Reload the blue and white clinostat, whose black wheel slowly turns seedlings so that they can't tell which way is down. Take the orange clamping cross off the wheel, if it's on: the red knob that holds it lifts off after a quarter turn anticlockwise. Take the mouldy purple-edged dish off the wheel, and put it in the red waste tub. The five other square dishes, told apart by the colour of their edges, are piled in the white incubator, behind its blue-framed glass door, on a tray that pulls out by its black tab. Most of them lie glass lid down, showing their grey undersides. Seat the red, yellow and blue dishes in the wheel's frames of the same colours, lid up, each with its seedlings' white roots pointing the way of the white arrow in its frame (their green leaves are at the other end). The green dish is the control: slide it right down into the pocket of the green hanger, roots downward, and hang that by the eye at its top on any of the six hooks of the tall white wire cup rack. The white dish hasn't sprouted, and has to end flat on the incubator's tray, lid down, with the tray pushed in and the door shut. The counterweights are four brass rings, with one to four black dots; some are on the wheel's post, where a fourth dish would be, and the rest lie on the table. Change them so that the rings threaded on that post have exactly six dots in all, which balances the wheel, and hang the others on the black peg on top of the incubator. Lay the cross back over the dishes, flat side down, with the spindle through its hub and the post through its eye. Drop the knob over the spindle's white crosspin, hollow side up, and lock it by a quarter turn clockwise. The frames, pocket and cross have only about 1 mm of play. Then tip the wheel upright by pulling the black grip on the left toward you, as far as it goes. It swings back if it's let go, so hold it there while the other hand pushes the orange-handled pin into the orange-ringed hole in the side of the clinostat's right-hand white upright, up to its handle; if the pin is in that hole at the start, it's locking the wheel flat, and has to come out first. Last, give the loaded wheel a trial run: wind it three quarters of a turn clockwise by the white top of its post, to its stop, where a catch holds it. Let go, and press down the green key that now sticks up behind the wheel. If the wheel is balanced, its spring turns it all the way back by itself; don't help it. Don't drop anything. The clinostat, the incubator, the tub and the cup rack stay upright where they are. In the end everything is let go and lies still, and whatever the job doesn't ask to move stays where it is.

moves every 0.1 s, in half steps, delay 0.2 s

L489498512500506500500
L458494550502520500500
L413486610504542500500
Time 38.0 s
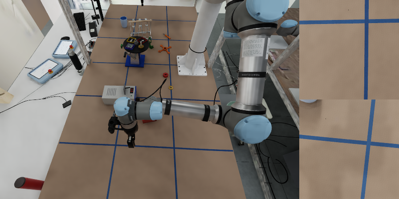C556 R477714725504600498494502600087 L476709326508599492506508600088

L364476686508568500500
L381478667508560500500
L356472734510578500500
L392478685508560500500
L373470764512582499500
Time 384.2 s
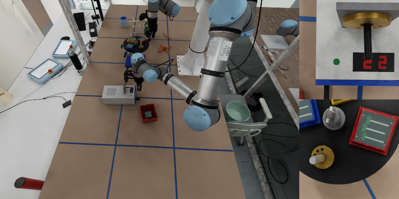C556 R502694534496599488553512584067 L479733429500600500500500600000

R506502502
R504502502
hold
hold
hold
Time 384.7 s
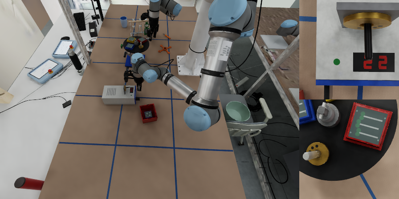C556 R503694534496599488554512583067 L479733429500600500500500600000

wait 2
R506516508502502498500
R531554529504510496500
R567610561506522494500
R608662602510536492500
R648698642512548491500
R625662621510540494500
R646662644510544494500
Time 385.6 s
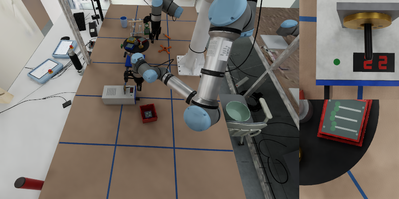C556 R512709542498600491563508578067 L479733429500600500500500600000

R655648658512546495500
R625612627508536496500
R628600637510538498500
R615580627508534498500
R597562608506528500500
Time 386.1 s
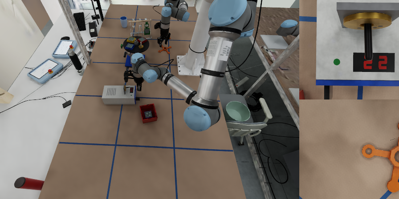C556 R533732564500600497578502562067 L479733429500600500500500600000

R567540577504520500500
R540522546502512500500
R521510523502508500500
R510504512
R504502504
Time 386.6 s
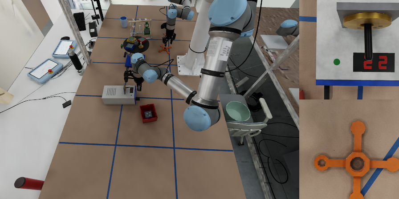C556 R545739577500600500585500553067 L479733429500600500500500600000

hold
hold
hold
hold
R496508506500498500495
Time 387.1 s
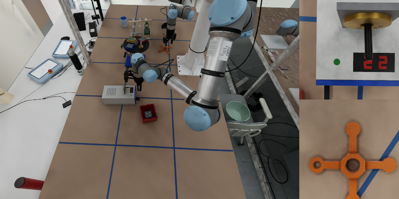C556 R545740577500600500586500551067 L479733429500600500500500600000

R491518512500498500495
R487526521500500500495
R487526521
R485528523
R485530523
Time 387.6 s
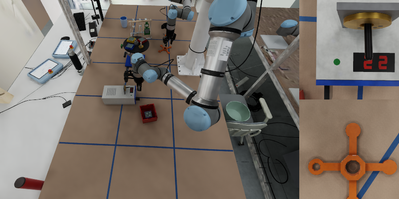C556 R545742578500600500586500552062 L479733429500600500500500600000

R483532525
R485528521
R485530523
R483530525
R483534527
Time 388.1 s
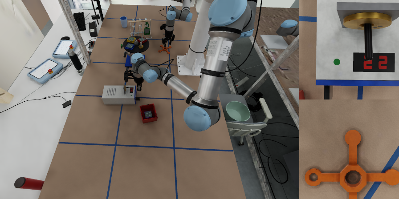C556 R543746582500600500586500551062 L479733429500600500500500600000

R485528523
R485528523
R485528523
R483530525
R485528523
